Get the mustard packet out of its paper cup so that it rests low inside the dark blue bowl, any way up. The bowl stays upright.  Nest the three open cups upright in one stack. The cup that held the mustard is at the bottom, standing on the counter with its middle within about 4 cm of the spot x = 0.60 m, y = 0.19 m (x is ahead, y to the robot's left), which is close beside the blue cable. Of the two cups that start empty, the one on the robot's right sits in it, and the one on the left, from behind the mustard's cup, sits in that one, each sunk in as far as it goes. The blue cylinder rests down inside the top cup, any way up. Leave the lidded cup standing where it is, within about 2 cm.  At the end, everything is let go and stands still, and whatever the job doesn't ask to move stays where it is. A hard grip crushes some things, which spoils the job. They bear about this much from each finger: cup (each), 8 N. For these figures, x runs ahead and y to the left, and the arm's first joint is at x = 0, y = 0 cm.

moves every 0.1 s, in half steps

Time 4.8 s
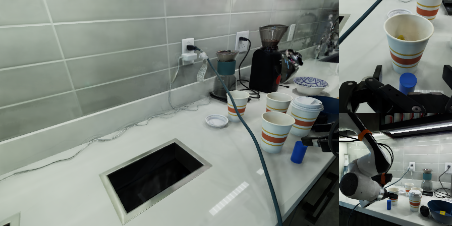C528 R589578355446548569579501561084e609452244

hold
hold
hold
hold
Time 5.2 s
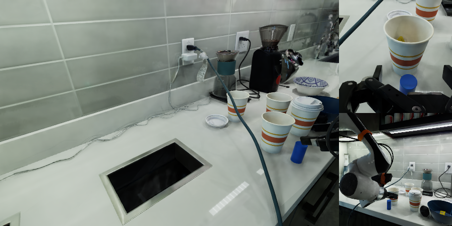C528 R589578355446547570579501561084e609452244

hold
hold
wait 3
R486504516500506500500
R472512531500512500500
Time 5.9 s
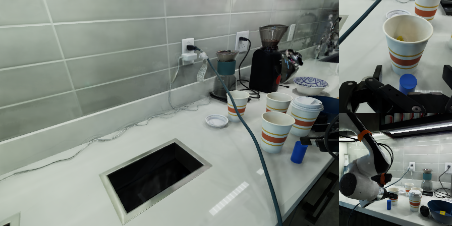C528 R588578355448547571581500559084e608452245

R460526549500514500500
R454538562500512500500
R460550568500508500500
R468560570
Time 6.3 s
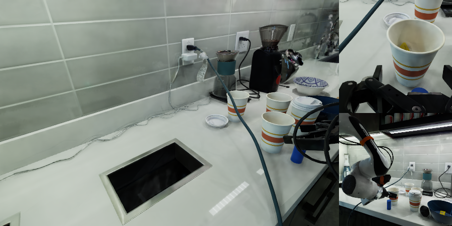C528 R581581360452546574584500554084e606454250

R478554566
R481544564
R481530559
R479522558
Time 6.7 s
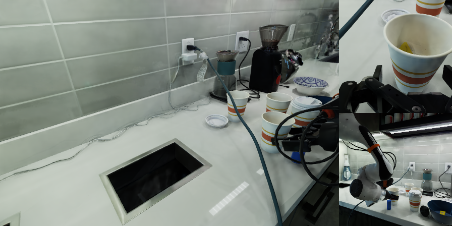C528 R578587367452547574584500554084e605457259

R480516550
R481512545
R489510535
R495508527
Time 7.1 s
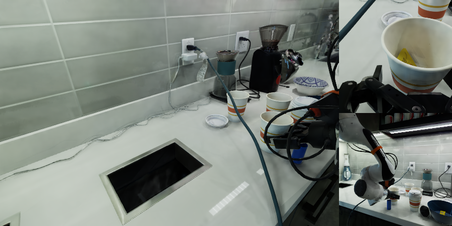C528 R575588370452546574584500554084e604459262

R501506521
R503506517
R503506517499500498488
R503504517499500498488
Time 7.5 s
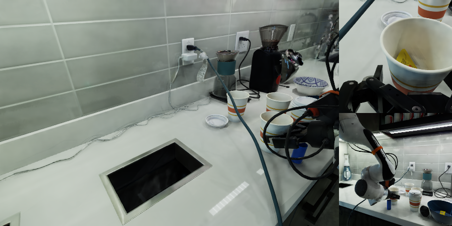C528 R575588371452547574584500554078e604459263

R502504515499500498490
R502504511
R500506504
R500504500
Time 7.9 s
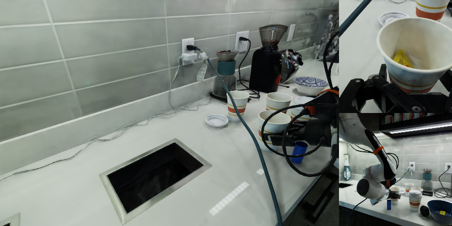C528 R575588373453547575584500554073e604460264

R501504497
R500504496
R500504496
R500504496
R500504496
R500474496
R500444496
R501398497
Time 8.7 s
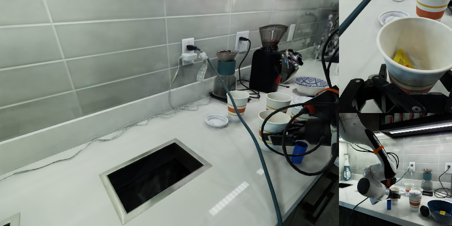C528 R575587373453549574584500554073e604459262

R502354499
R508320502
R508350497505502504500
R508350495506502506500
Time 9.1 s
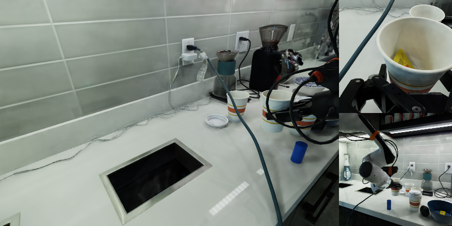C528 R576569375453549574584499554073e604454251

R508370490503500505500
R509378487
R506406487
R500436486503500505500
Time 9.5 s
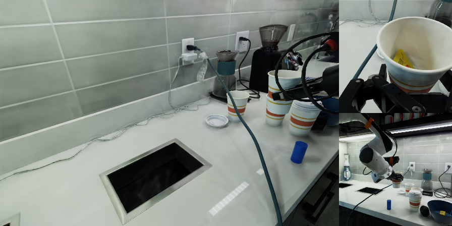C528 R578555376453549574584499554073e605452242

R495462484501500506500
R494482483
R494486483
R494486483
